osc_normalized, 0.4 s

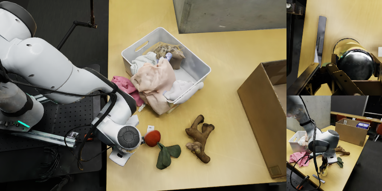R 475 -189 62, -6 16 -98, 98 18 -3, 56. Camera 530 -433 1041, 3 45 -89, 100 -7 0

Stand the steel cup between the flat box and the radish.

[0.003, 0.002, -0.001, -0.003, -0.002, 0.000, -0.86]
